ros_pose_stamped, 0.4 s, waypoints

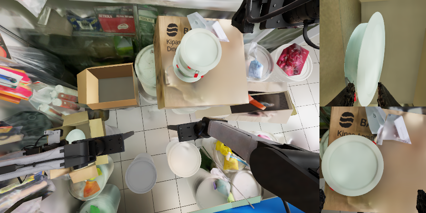R 267 -281 342, 54 -4 -84, -1 -100 4, 94. L 25 529 -229, 14 10 -98, 4 -99 -10, 26. Camera 57 -4 568, 14 -10 -98, -15 -99 8
right_pose: {position: {x: 0.2668, y: -0.2806, z: 0.3421}, orientation: {x: 0.959, y: 0.000, z: 0.281, w: 0.022}}
right_gripper: {position: 0.0940}
left_pose: {position: {x: 0.0253, y: 0.5286, z: -0.2289}, orientation: {x: -0.996, y: -0.014, z: -0.072, w: 0.051}}
left_gripper: {position: 0.0259}

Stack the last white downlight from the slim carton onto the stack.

right_pose: {position: {x: 0.2670, y: -0.2805, z: 0.3422}, orientation: {x: 0.959, y: -0.001, z: 0.282, w: 0.022}}
left_pose: {position: {x: 0.0312, y: 0.5385, z: -0.2556}, orientation: {x: -0.996, y: -0.005, z: -0.073, w: 0.046}}
left_gripper: {position: 0.0265}
